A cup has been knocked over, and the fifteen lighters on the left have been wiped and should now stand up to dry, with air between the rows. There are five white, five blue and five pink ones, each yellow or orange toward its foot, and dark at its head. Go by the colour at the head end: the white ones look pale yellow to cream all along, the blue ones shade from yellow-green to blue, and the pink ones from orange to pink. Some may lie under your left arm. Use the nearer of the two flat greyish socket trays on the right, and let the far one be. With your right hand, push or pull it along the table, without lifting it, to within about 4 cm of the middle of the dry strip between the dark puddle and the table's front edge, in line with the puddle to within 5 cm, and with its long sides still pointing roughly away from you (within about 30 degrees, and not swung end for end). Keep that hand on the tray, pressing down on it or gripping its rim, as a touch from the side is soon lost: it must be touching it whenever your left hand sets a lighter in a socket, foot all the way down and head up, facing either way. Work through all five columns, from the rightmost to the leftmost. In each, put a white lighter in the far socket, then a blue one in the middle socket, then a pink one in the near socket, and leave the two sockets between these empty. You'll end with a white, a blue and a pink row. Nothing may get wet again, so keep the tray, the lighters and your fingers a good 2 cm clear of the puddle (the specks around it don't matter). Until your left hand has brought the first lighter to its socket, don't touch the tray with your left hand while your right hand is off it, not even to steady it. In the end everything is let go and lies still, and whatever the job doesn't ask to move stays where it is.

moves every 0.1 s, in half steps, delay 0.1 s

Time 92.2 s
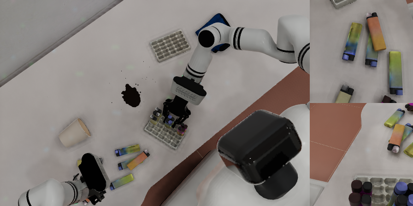C575 R507799308467576445414500551026e578711339 L455789257524596512545500411036e449684203

L496500505
hold
hold
hold
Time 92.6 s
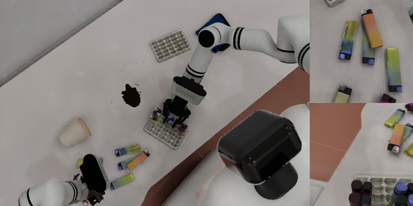C575 R507799308467576445414500551026e578711339 L454789257524597511542500409036e448684204

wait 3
L518506503504500491500
L534514508509500482500
L539518504512498474500
L534518505512498471500
L528518503509496474500
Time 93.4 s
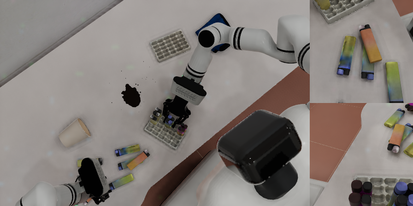C575 R507799308467576445414500551026e578711339 L459792258537591517541501409036e450689205

L527514508508498476500
L524514508507498480500
L523516510506498485500
L522522507503500492500
